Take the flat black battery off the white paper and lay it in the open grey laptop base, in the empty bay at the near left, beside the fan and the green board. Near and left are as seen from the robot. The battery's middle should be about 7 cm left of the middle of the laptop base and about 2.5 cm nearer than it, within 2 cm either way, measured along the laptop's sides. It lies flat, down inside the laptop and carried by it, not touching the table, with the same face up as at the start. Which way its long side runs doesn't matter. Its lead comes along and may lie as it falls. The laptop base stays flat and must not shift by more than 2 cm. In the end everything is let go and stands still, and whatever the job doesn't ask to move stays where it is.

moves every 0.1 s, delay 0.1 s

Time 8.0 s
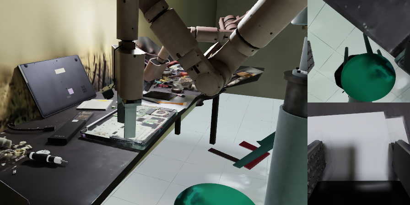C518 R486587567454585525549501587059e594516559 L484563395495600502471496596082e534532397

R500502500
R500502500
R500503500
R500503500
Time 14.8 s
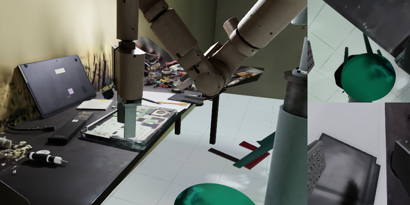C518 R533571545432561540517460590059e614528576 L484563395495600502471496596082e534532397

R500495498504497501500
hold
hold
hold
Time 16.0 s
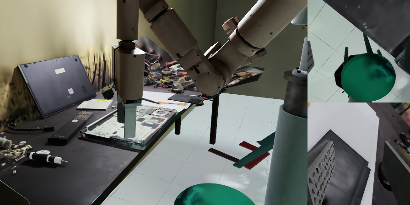C518 R538570539420544540505437578042e607523574 L484563395495600502471496596082e534532397

R510503489512491503500e490496491
R509502489512491503500
R510502489512491503500
R511502490513491503500
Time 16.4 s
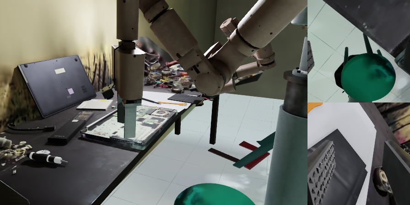C518 R543571535413533537499425566041e605523571 L484563395495600502471496596082e534532397

R511503489512491503500e493501488
R510503489512491503500e492500488
R509502488513490503500
R510502489512491503500
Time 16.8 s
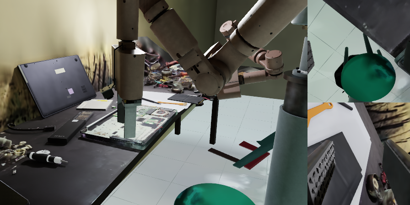C518 R547572531407523530495414550041e603524567 L484563395495600502471496596082e534532397

R511503489512491503500
R511504489512491503500
R511505490512491503500
R510507491512491503500
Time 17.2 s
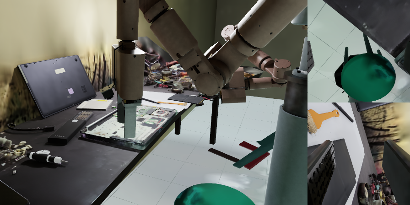C518 R551573528403514521494406533041e604527563 L484563395495600502471496596082e534532397

R509508491512491502500
R508510492511492502500
R506512494509493503500
R505514496508494502500
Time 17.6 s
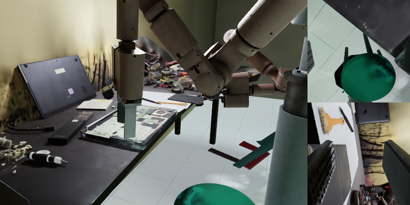C518 R554576525401507512495402517041e605530562 L484563395495600502471496596082e534532397

R504514497507495501500
R502514499506495501500
R501514499505496501500
R501509500503498501500
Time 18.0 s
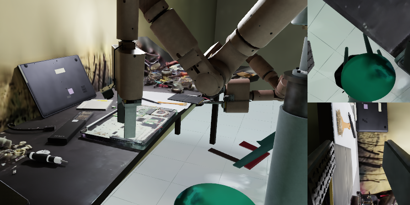C518 R555582524400504505496400507041e606532561 L484563395495600502471496596082e534532397

R500508501502498501500
R498509502503498501500
R497508502503498500500
R496505502e504501506
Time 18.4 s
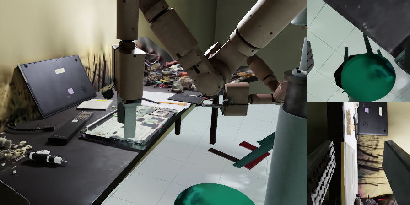C518 R555585524400503502498400503041e608534561 L484563395495600502471496596082e534532397

R495504503501499500500e504500507
R494503505
R495503504501499500500
R495502503
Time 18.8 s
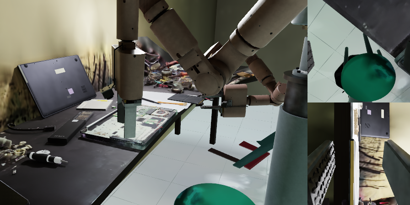C518 R553587525400503500497400501041e609533563 L484563395495600502471496596082e534532397

R495500503
R496500502
R496500502
R497500502
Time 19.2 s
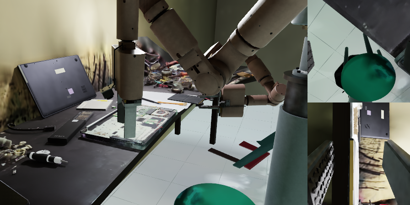C518 R552587525400503499497400501041e608533563 L484563395495600502471496596082e534532397

R497500502
R497500502
R497500501
R498500501
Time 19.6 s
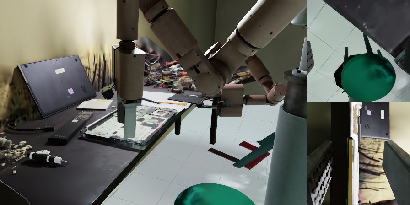C518 R550587526400503499497400501041e608532564 L484563395495600502471496596082e534532397

R498500501
R498500501
R498500502
R498500502
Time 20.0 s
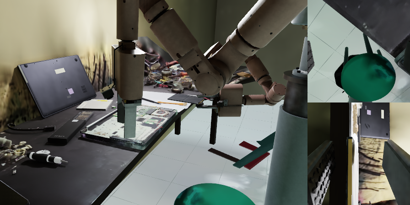C518 R549587527400503499497400501041e607532564 L484563395495600502471496596082e534532397

R498500501
R498501501
R498500502
R498500501
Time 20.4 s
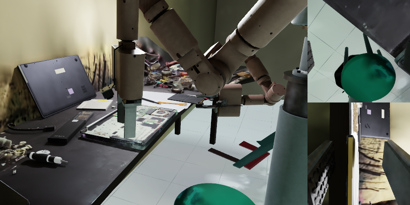C518 R549587527400503499497400501041e607531564 L484563395495600502471496596082e534532397

R498500501
R498500501
hold
hold
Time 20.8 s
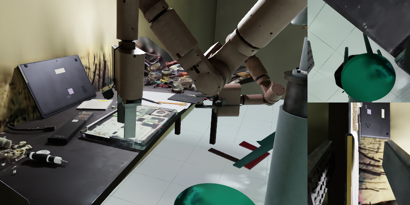C518 R548587527400503499497400501041e607531565 L484563395495600502471496596082e534532397

hold
hold
R500500500500500501460
R500500500500500500460
R500501500500500500483
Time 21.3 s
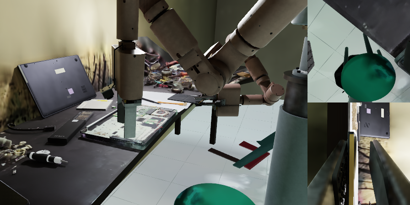C518 R548588528400503499497400501011e607531565 L484563395495600502471496596082e534532397

hold
hold
hold
R500492499
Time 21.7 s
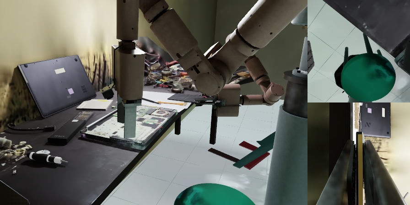C518 R547588528400503499497400501005e607530565 L484563395495600502471496596082e534532397

R500484499
R492477489500499499496
R485473479500497498496
R480470471499496498496
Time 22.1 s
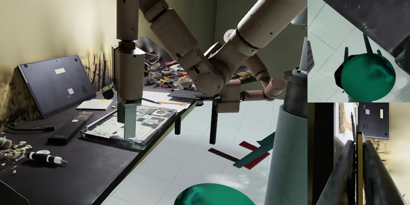C518 R546582525400505499495400500005e603526565 L484563395495600502471496596082e534532397

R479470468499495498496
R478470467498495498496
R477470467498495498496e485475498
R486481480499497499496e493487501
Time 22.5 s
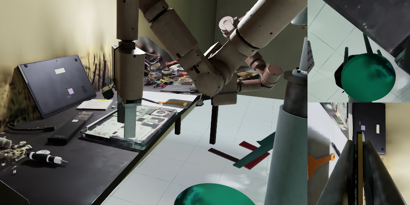C518 R538570512401508492492400501005e595516562 L484563395495600502471496596082e534532397

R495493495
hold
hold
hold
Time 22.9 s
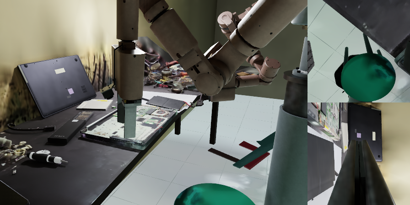C518 R535566508401508490492400503000e593513562 L484563395495600502471496596082e534532397

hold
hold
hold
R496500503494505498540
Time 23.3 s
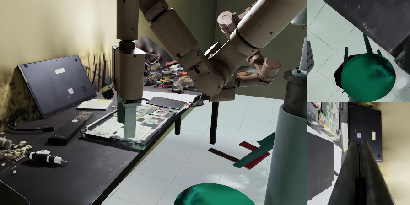C518 R535566508401508490492400503000e593513562 L484563395495600502471496596082e534532397

R491501505488510496540
R488500506486512495539
R489500506485512494519
R489500507485512494507
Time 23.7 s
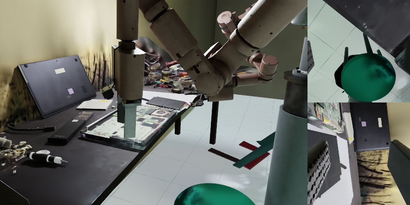C518 R532566511401513502487403519054e594514562 L484563395495600502471496596082e534532397

R489500507485512495500
R489500507485512495500
R489500506485512495500
R489500506486512495500
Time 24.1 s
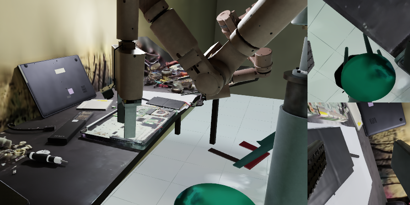C518 R528567513404524515485411542058e595515561 L484563395495600502471496596082e534532397

R489500507486512494500
R488500507485512494500
R488500507485512495500
R489501506485512495500
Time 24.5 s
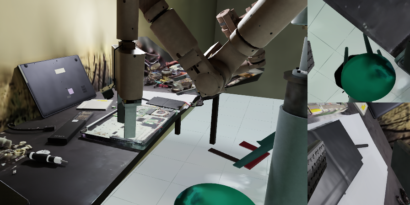C518 R523568516410536525486423562058e595515561 L484563395495600502471496596082e534532397

R489501506485512495500
R488501507485512495500
R487501507485512494500
R487502507486512494500
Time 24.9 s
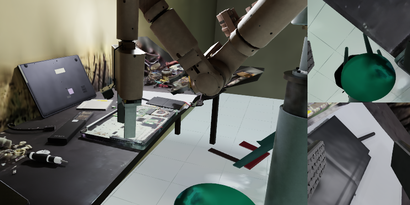C518 R519568518418549531493439579058e595515561 L484563395495600502471496596082e534532397

R488501507487511495500
R488503507487510496500
R487503507488510496500
R488504507489509496500
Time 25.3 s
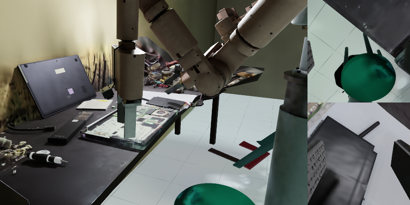C518 R514570521428561532502455589058e594514561 L484563395495600502471496596082e534532397

R488504507489509496500
R488505507490508496500
R488505507491507497500
R489506506492507498500
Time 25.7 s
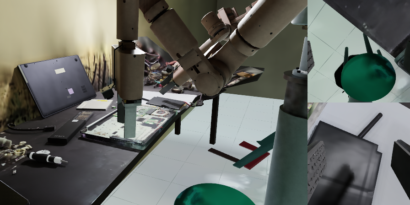C518 R509572523435570531511469594058e594514560 L484563395495600502471496596082e534532397

R489506506493506497500
R489506506493506497500
R488506506493506498500
R488506505493505498500
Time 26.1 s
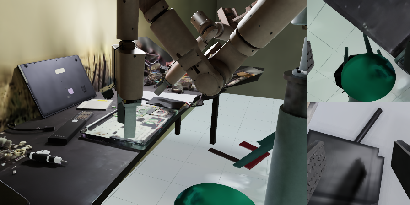C518 R504574527441575529519478596058e593514559 L484563395495600502471496596082e534532397

R489506505494505498500
R494504503496503498500
R494504502496503498500
R493504503496504499500
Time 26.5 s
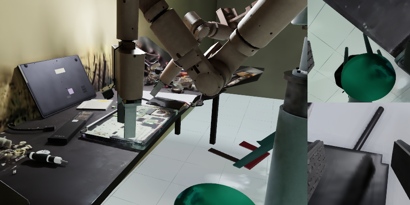C518 R501577528445579527524484596058e593513558 L484563395495600502471496596082e534532397

R493504504496503499500
R493503503496503499500
R494504503496503499500
R494503502497503499500
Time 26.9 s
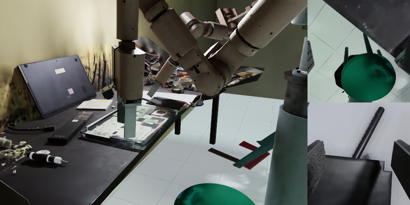C518 R498578530448581525529489595058e592513557 L484563395495600502471496596082e534532397

R495503502497502498500
R495502501497502499500
R495502502497502499500
R496502502498502499500
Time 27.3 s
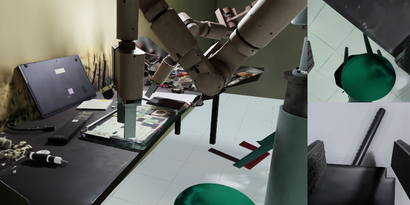C518 R496580531450584523531492595058e591512556 L484563395495600502471496596082e534532397

R496502502498502499500
R497501501
R497501501498501500500
R497501500
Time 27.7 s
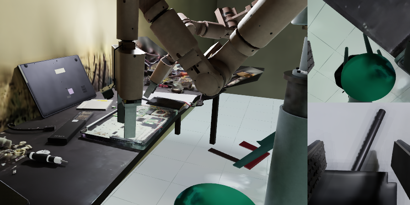C518 R494580531452585522533494594058e591512555 L484563395495600502471496596082e534532397

R498501501499501500500
R498501501499501499500
R498502501498501499500
R498501500
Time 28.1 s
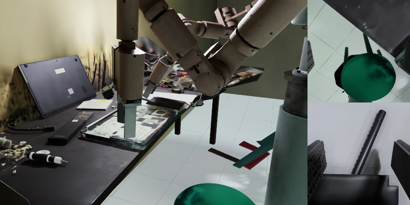C518 R494581532453585521535496594058e590511554 L484563395495600502471496596082e534532397

R498501501499501500500
R498501501
R498501501499501500500
R498501500499501499500
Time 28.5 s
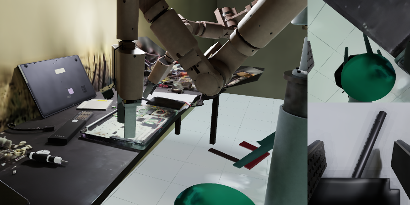C518 R493581532453586521536497593058e590511554 L484563395495600502471496596082e534532397

R498501500499501499500
R497500500498501500500
R498501501
R499501501
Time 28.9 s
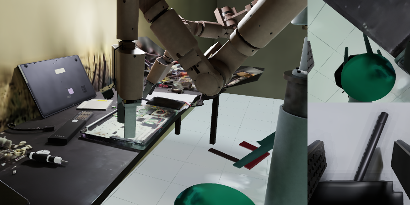C518 R492582532454587519537499593058e589511553 L484563395495600502471496596082e534532397

hold
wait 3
R499501499
R500502499
R500502499
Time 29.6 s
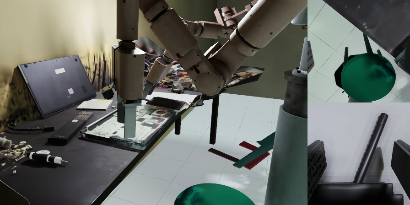C518 R492582532454587519537499593058e589511553 L484563395495600502471496596082e534532397

R500502499
R500502499
R500503499
R500503499499500499500
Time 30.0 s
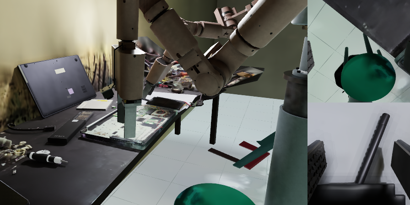C518 R491582532454587519537500593058e589511553 L484563395495600502471496596082e534532397

R500503499
R500502499
R500502499
R500502499
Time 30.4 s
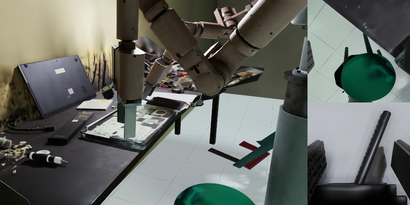C518 R491583532454587519537500593058e589511553 L484563395495600502471496596082e534532397

R500502499
R500503499
R500503499
R501503499
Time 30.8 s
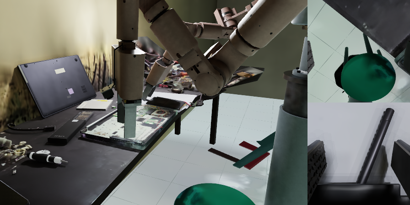C518 R491584531454587518537500593058e589511552 L484563395495600502471496596082e534532397

R501502499
R500502499
R500503499
R500502499
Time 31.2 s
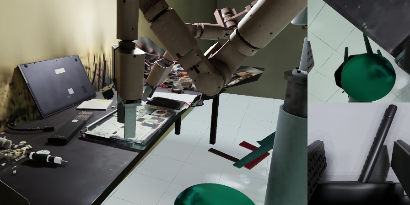C518 R492585531454587518537500593058e590512552 L484563395495600502471496596082e534532397

R500503500
R500502500
R500502500
R500503499
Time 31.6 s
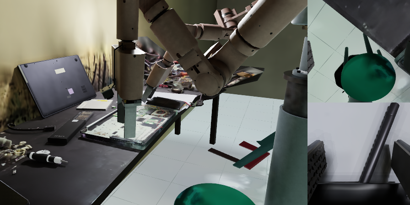C518 R492586531454587518537500593058e590512552 L484563395495600502471496596082e534532397

R500503499
R500503500
R500503500
hold
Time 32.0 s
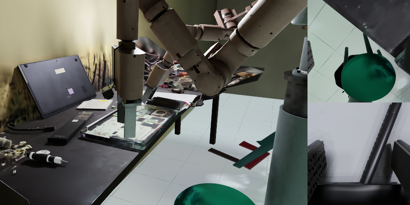C518 R492587531454587518537501593058e590512551 L484563395495600502471496596082e534532397

hold
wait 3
R505500498
R510500496
R512500495
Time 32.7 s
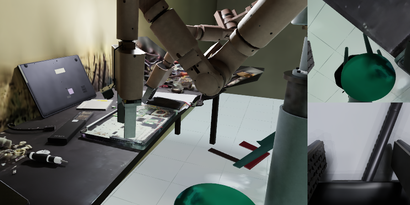C518 R493587530454587518537501593058e590513552 L484563395495600502471496596082e534532397

R512501496
R512501496
R512501495
R512500495
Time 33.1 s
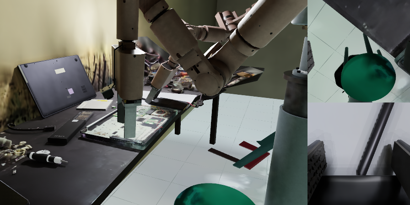C518 R497587528454587518537501593058e592515554 L484563395495600502471496596082e534532397

R513500496
R513501496
R512501496
R512501495
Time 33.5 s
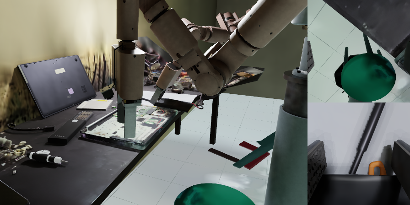C518 R502587526454587518537501593058e594517556 L484563395495600502471496596082e534532397

R512501495
R508488498
R503475500
R505477497506495503500
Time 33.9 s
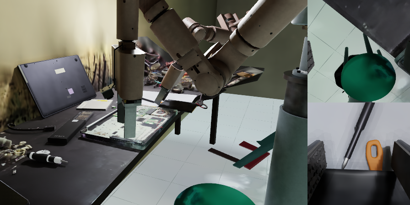C518 R507585524455587518537500593058e595518558 L484563395495600502471496596082e534532397

R510484493512490505500
R514488491515488505500
R515488490515489505500
R514488489514489506500
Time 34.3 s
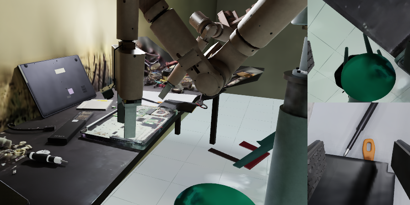C518 R511578522447581525525487596058e594516559 L484563395495600502471496596082e534532397

R514488489514489506500
R514488490514489506500
R514487490514489505500
R514488490514489505500
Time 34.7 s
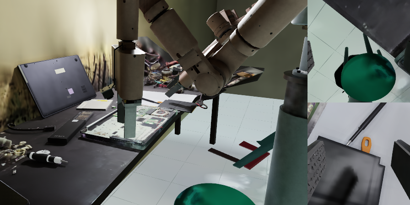C518 R517573518435570531512469594058e594516558 L484563395495600502471496596082e534532397

R514487489515489506500
R509493493509493504500
R502498497502497501500
hold
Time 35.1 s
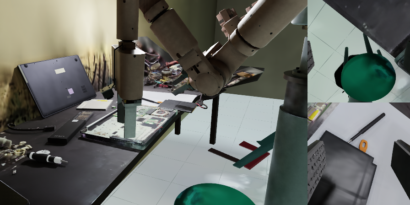C518 R521569515427560533503456590058e593515556 L484563395495600502471496596082e534532397

hold
hold
hold
R505501497505497502482
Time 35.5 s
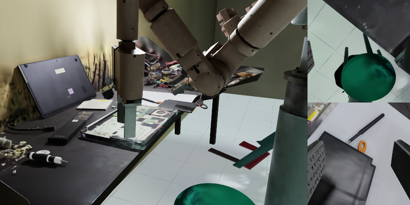C518 R521569515427560533503456590058e593515557 L484563395495600502471496596082e534532397

R509502493510493504482
R511503490512491504492
R511503490512491504500
R511503489512492504500
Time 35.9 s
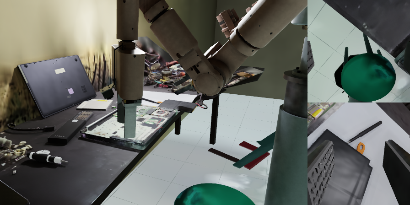C518 R524569513421552533498444583042e593516555 L484563395495600502471496596082e534532397

R511503490512492504500
R511503489512491504500
R511503490512491504500
R511503490512491504500
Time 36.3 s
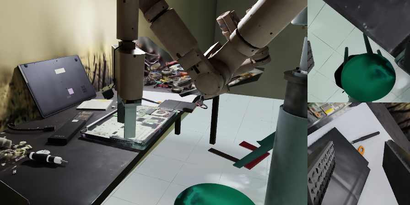C518 R528570509414541531493431572042e593518551 L484563395495600502471496596082e534532397

R511504490512491504500e507513494
R511504490511491504500e509515495
R512505490511492504500
R511504491512492504500
